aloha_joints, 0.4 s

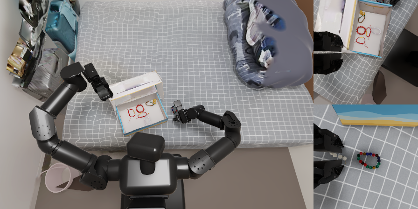R joints -82 -59 110 -109 -118 36 -41, 389 -221 37, 23 8 -97, 34 -94 0, 18. L joints -146 48 -137 -92 35 -31 -90, 423 259 425, -10 -4 -99, -49 87 2, 4. Camera 7 -39 1360, 36 -1 -93, -2 -100 0
[-2.554, 0.838, -2.385, -1.598, 0.612, -0.550, -1.579, 0.05, -1.437, -1.027, 1.913, -1.905, -2.052, 0.634, -0.711, 0.22]

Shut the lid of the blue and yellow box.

[-2.554, 0.838, -2.385, -1.598, 0.612, -0.550, -1.579, 0.00, -1.488, -1.073, 1.887, -1.967, -2.115, 0.682, -0.760, 0.22]
